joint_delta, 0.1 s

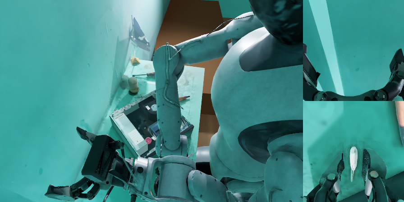R joints -14 -90 -24 -89 -21 8 60, 228 116 18, -1 19 -98, 100 4 0, 29. L joints 85 -90 -90 -141 87 -1 -37, 466 227 479, 98 -5 17, -6 -100 0, 121. Camera 266 355 857, 7 -61 -79, -99 -11 0

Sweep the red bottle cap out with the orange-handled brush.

R522504513485509474508501
